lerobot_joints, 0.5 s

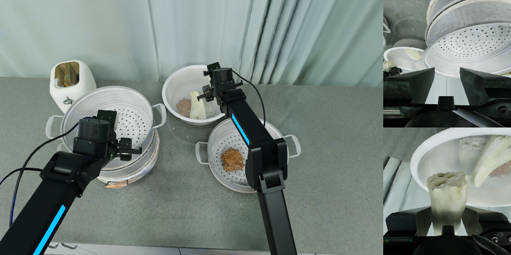R joints 14 149 133 -22 7 -9, 672 -107 174, 77 8 -63, -25 95 -19, 43. L joints -12 71 63 -39 -5 -6, 348 196 306, 65 -5 -76, 8 100 0, 40. Camera -5 -17 949, 54 1 -84, 0 -100 -1
{"right_j1.pos": 13.6, "right_j2.pos": 148.6, "right_j3.pos": 133.0, "right_j4.pos": -21.8, "right_j5.pos": 6.8, "right_j6.pos": -9.2, "right_grip.pos": 51, "left_j1.pos": -12.4, "left_j2.pos": 70.9, "left_j3.pos": 63.3, "left_j4.pos": -39.2, "left_j5.pos": -4.9, "left_j6.pos": -5.6, "left_grip.pos": 48}

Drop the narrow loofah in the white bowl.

{"right_j1.pos": 12.8, "right_j2.pos": 158.4, "right_j3.pos": 137.0, "right_j4.pos": -7.7, "right_j5.pos": 4.0, "right_j6.pos": -10.4, "right_grip.pos": 32, "left_j1.pos": -12.4, "left_j2.pos": 70.9, "left_j3.pos": 63.3, "left_j4.pos": -39.2, "left_j5.pos": -4.9, "left_j6.pos": -5.6, "left_grip.pos": 48}
